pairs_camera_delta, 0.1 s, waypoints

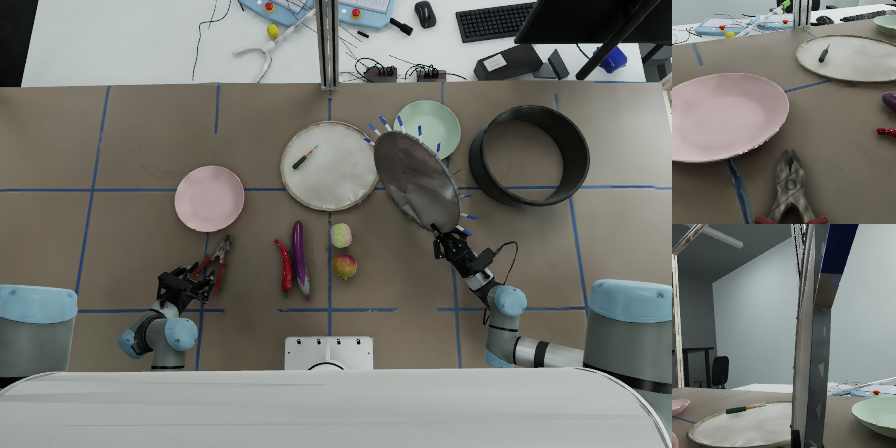R 303 6 1302, -62 -78 10, 77 -58 26, 11. L -399 137 1305, 34 -53 77, 91 41 -12, 56. Camera 1363, -1 -25 -97

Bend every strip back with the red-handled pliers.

R: position x=+1 y=+0 z=+0 rotation rx=-0.1 ry=+0.2 rz=+0.0 grip=-11 | L: position x=+7 y=-10 z=+14 rotation rx=+0.2 ry=-0.3 rz=-0.3 grip=-1
